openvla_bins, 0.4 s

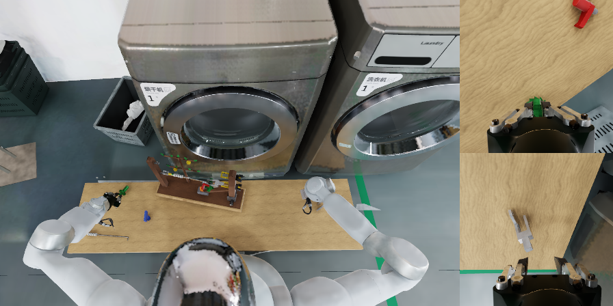R 465 193 1299, 43 18 88, -23 -92 30, 43. L -579 221 1431, 2 -10 99, -84 -54 -4, 12. Camera 1491, -2 -47 -88

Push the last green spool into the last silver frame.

125 145 139 124 148 81 116 128 128 128 128 128 128 0
